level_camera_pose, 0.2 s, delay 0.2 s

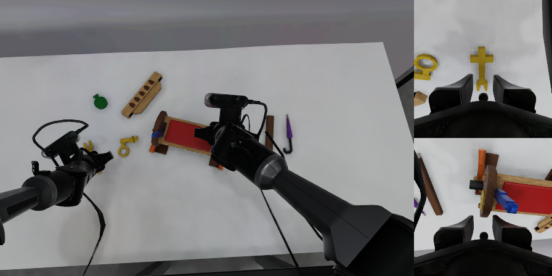R 45 638 225, 2 91 42, -99 -2 10, 29. L -323 725 170, -23 89 40, -88 -2 -47, 28. Camera 774, 0 95 31, 100 0 0
R511660306502591542401498510029 L419681292477589540412498453028

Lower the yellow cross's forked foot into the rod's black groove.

R512643296469573561411500455029 L419682292480591537412500452028
